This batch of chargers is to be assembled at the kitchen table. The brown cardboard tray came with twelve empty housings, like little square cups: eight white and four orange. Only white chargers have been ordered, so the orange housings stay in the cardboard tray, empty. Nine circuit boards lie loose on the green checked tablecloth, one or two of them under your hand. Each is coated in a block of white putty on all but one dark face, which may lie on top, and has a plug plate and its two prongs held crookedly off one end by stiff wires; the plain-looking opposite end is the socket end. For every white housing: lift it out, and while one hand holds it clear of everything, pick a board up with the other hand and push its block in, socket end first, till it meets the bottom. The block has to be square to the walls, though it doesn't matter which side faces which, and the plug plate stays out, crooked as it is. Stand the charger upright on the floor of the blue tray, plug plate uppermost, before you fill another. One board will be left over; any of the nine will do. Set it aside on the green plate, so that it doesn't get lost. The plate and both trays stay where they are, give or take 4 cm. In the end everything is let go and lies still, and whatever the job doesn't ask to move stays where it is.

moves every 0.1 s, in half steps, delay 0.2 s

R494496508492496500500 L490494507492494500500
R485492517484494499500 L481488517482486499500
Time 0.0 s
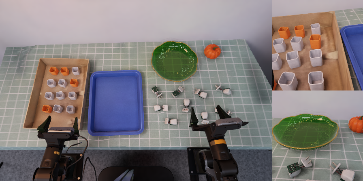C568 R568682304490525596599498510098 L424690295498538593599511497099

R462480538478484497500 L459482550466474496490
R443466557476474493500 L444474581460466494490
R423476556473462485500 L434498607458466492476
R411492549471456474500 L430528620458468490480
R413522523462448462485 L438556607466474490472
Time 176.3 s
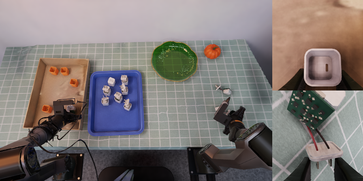C568 R614721307533577554538436567021 L421722309505586551600493502031

R500502504471496519500
R508500498471498513500
R510500497482498505500
R510498497490500501500
R508498498
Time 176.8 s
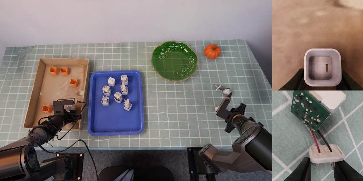C568 R614721307522589541541454578021 L421722309505586551600493502031

R508498500
R508498502
R508498502
R506498502
R506498502
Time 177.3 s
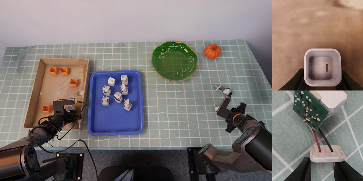C568 R614721307521589540542455579021 L421722309505586551600493502031

R504500502
hold
hold
hold
hold
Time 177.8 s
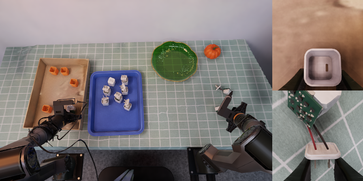C568 R614721307522589540542455579021 L421722309505586551600493502031

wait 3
R498500500 L500490500
R498500502 L500480500502500502490
R498500502500500500478 L498472500
R498500500500500500478 L494470500504500504490
R498502500500500500486 L487454511512498505490
R498502500500500500487 L485440523522496503490
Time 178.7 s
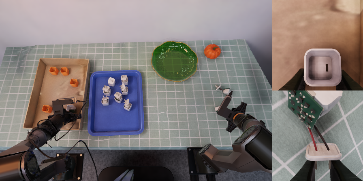C568 R614721307522589540542455579013 L422718310506585552600492502031

R498500500500500500487 L494416532534496498490
L510398535542502492490
R498492498502502500490 L547384522547512484490
R498482498504500498490 L574380510549520479490
R492452508515492489490 L601390491543528474490
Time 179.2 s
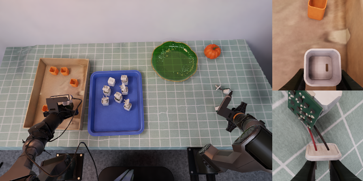C568 R614721308523589540542454578013 L425699316511568573599486498031

R483426515523486481490 L615402478538534472490
R456408530531470474490 L626420465526542469490
R432402542534454470490 L630430457520548467490
R411404549532440466490 L633438451510552466490
R403408549532436466490 L635440449504556466490
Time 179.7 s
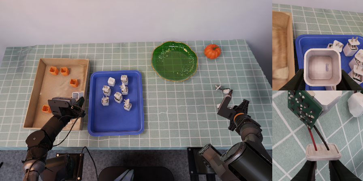C568 R609704313529575559519435574013 L448680312544544578589468468031

R398412545530434466490 L631438449496558466490
R394416543530434466490 L629436449492560468490
R388418538530434468490 L627444447484560469490
R384418534530434468490 L627452447477560471490
R380418528530436472490 L625456446471560472490
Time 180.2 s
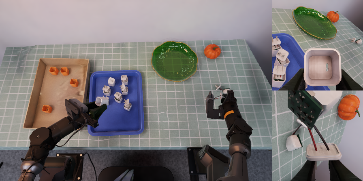C568 R591688321516557581473424559013 L473669302578533553562451439031

R380414526530436472490 L623456446469560474490
R379410522531434474490 L611462450471554478490
R375408516531434474490 L599468453475548481490
R371410507531434476490 L574476464481534487490
R370410501531436478490 L555480473487526489490
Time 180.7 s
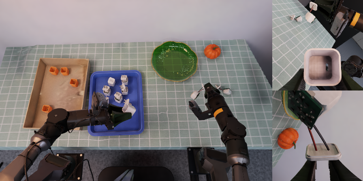C568 R565671327482538591435426518013 L499662291596525507524428435031

R370410493533436480490 L531486486492514494490
R368410489533438482490 L516492493496506496490
R369414481533438484490 L506494496
R369416475533438484490 L504496498
R370418467535440486490 L504496498
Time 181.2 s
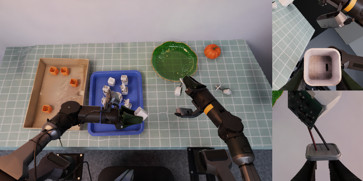C568 R541655326451526583426437476013 L504661289597522498516424437031

R370418461535442488490 L504496498
R372418451537444490490 L504496500
R375418445536444492490
R383424438536448494490
R391430432534452496490
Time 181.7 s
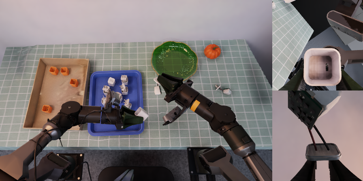C568 R512638317421514559441457432013 L504660289598522498516424437031

R413452433528462499490
R435470439522470499490
R460494452512484501490
R478506461506494500490
R491508480
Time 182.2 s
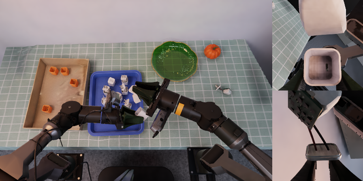C568 R496633305409509540459469414013 L505660289598522498515424437031

R500504492
R506496496
R504492494
R504492496
R504492496
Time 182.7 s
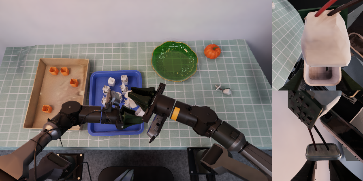C568 R495635303409510541458470415013 L505660289598522498515424437031

R504494496
R502498498
hold
hold
hold
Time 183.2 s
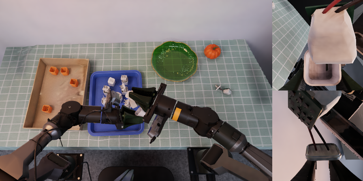C568 R495634303409509541458470414013 L505660289598522498515424437031

R496508494496498496490
R491516487492496492490
R491518487490496491490
R492514492492498492490
R500508498
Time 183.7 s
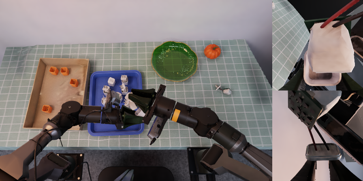C568 R495637301409513539459468415013 L505660289598522498515424437031

R506504500
R508504502
R512506503
R512508503
R510506501
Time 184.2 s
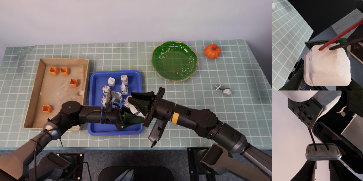C568 R495639300409516539458467415013 L505660289598522498515424437031

R504504498
R502502498
hold
hold
hold
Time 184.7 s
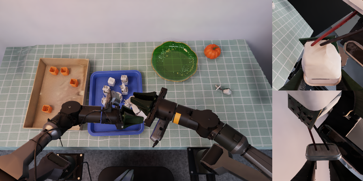C568 R496639300409516539458468415013 L505660289598522498515424437031

R500500502502496502490
R500502504
R500504502504492500490
R502506502506490498490
R502508498510486499490
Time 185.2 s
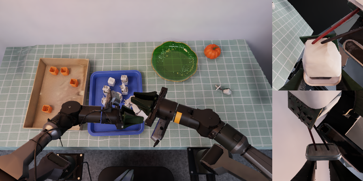C568 R497639300408514537460468414013 L505660289598521498515424437031

R502510494514484497490
R501510490514482497490
R501510490514484497490
R501512488516482495490
R503514484516482495490 L496502502
